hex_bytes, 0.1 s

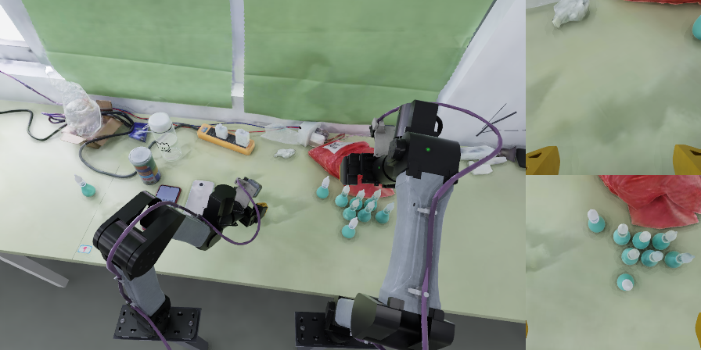R 248 547 382, 0 88 48, 100 2 -3, 93. L -17 805 466, 58 47 67, 76 -1 -65, 60. Camera 871, 1 82 57, 100 -1 0

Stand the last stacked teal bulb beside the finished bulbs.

8008008008008008000007DD76A79D8757FD7D556A
